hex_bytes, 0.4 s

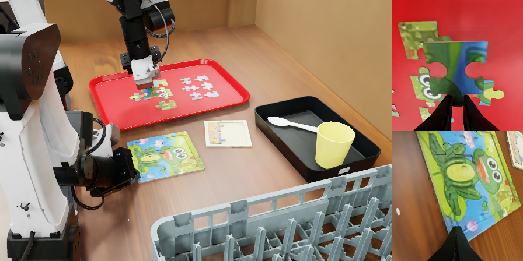R -127 552 621, 49 62 62, 82 -57 -8, 0. L -132 511 944, 13 99 11, -96 15 -25, 12. Camera 570, 0 58 82, 100 0 0

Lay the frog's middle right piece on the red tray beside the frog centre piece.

8028018008048167FEFFF81F86B8BC7258477F5EB7
